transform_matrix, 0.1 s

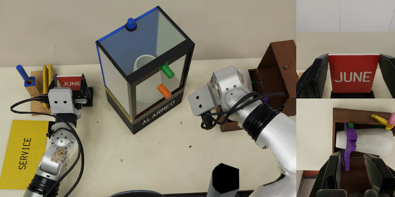R 332 -224 144, 18 -31 -93, 97 23 11, 29. L 422 163 126, 100 -2 0, -2 -100 0, 59. Camera -9 2 875, 44 -4 -90, -5 -100 1
right matrix: -0.181 0.967 0.179 0.332 0.921 0.231 -0.315 -0.224 -0.346 0.108 -0.932 0.144; gripper: 0.029
left matrix: 0.000 -0.019 1.000 0.422 -0.001 -1.000 -0.019 0.163 1.000 -0.001 0.000 0.126; gripper: 0.059

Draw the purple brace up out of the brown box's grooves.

right matrix: -0.125 0.986 0.114 0.340 0.930 0.157 -0.333 -0.247 -0.346 0.064 -0.936 0.137; gripper: 0.030
left matrix: 0.000 -0.019 1.000 0.422 -0.001 -1.000 -0.019 0.163 1.000 -0.001 0.000 0.127; gripper: 0.018
